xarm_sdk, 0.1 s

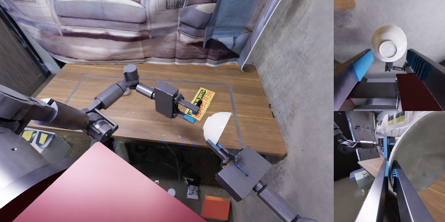R 335 60 262, 30 95 -1, 95 -30 -1, 5. L 403 167 266, 0 -100 0, 0 0 100, 62. Base. Head 34 52. Camera 45 43 744, 52 35 -78, 56 -83 0
right.set_servo_cartesian([335.0, 59.9, 261.7, -150.6, -89.3, 43.0])
right.set_gripper_position(61)
left.set_servo_cartesian([403.5, 166.7, 265.6, 90.2, 0.2, 0.1])
left.set_gripper_position(713)
base.move(0.0, 0.0, 0.0)
head.move(34.3, 51.6)

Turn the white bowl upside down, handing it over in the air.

right.set_servo_cartesian([335.1, 59.8, 261.7, -151.2, -89.3, 43.6])
right.set_gripper_position(0)
left.set_servo_cartesian([403.4, 166.5, 265.3, 90.2, 0.3, 0.1])
left.set_gripper_position(701)
base.move(8.5, 4.6, -1.0)
